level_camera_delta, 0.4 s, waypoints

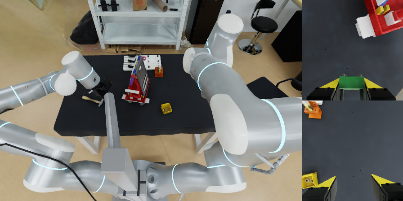R 292 715 632, -3 99 17, 98 0 18, 48. L -243 896 557, 36 92 -12, 79 -37 -49, 30. Camera 965, 1 84 55, 100 -2 0

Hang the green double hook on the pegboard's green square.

R501500501499500501501 L500502502474481512470
